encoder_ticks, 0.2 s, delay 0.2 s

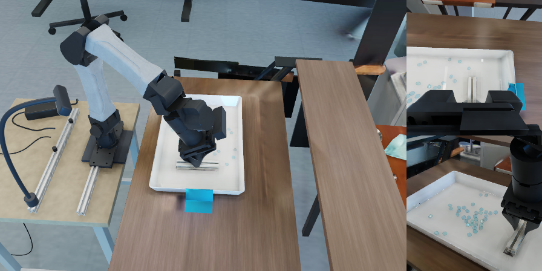R joints -27 88 63 -40 -13 -26, 302 -132 29, 48 2 -88, 2 -100 -1, 17. Camera 354 -769 814, -3 68 -73, 100 6 1
1737,3052,2769,1597,1894,1758,17

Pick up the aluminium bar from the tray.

1778,2904,2627,1604,1915,1815,0
